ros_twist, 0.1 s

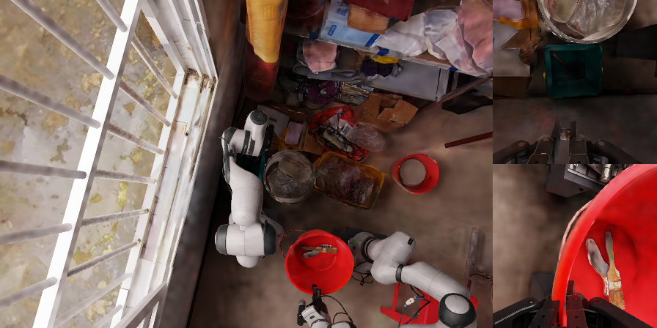R -229 -23 686, 47 4 -88, 86 18 47, 5. L 386 436 668, -14 8 -99, -99 -2 14, 14. Camera 138 382 2176, 9 3 -100, 22 -98 -1

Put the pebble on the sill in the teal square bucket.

right_twist: {linear: {x: -0.135, y: -0.001, z: -0.051}, angular: {x: 0.00, y: 0.02, z: -0.05}}
right_gripper: {position: 0.000}
left_twist: {linear: {x: -0.006, y: 0.007, z: -0.145}, angular: {x: -0.04, y: 0.02, z: -0.04}}
left_gripper: {position: 0.000}
